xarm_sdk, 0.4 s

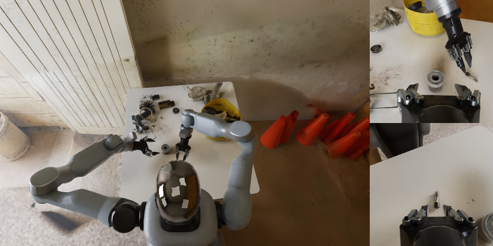R 383 19 33, -53 21 -82, 38 93 -1, 35. L 446 158 102, 27 -66 -71, -93 -38 0, 85. Camera -161 -33 1328, 53 1 -84, -1 -100 -2
right.set_servo_cartesian([382.8, 18.5, 33.3, -179.4, -34.7, 157.6])
right.set_gripper_position(295)
left.set_servo_cartesian([445.9, 157.6, 102.0, -180.0, -45.1, -67.7])
left.set_gripper_position(719)

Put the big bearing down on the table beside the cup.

right.set_servo_cartesian([403.2, 12.4, 76.7, -179.9, -34.5, 157.7])
right.set_gripper_position(301)
left.set_servo_cartesian([446.0, 157.7, 102.3, -179.9, -45.2, -67.7])
left.set_gripper_position(720)
